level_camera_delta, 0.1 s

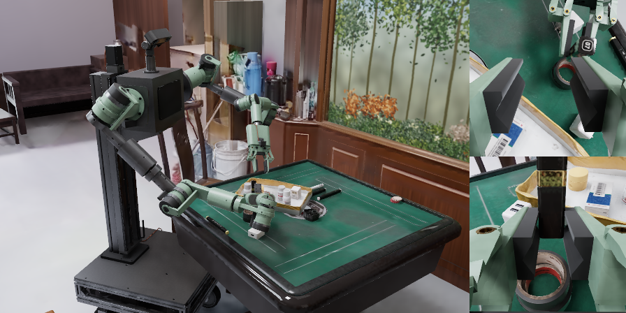R 76 765 1626, -10 38 92, 99 5 9, 17. L 109 681 1718, 6 72 -69, -96 -16 -24, 34. Camera 866, 0 34 94, 100 0 0

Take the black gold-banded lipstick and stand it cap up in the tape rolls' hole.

R500500500500500500493 L473501484496515488502
